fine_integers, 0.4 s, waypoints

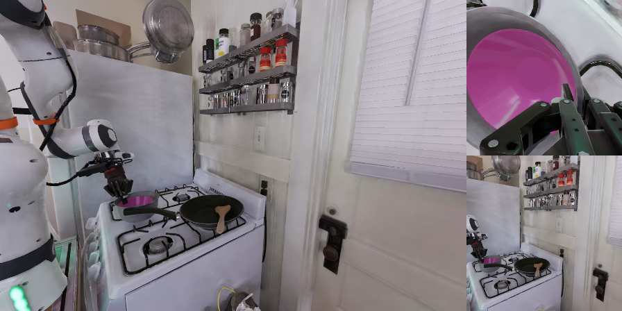R 239 256 106, 15 -24 -96, -62 73 -28, 11. Camera 151 -570 442, 63 76 -18, 77 -64 3
23920,25626,10582,-10360,28681,-4306,1141

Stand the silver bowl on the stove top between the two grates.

23887,25880,9404,-10258,28541,-4124,4
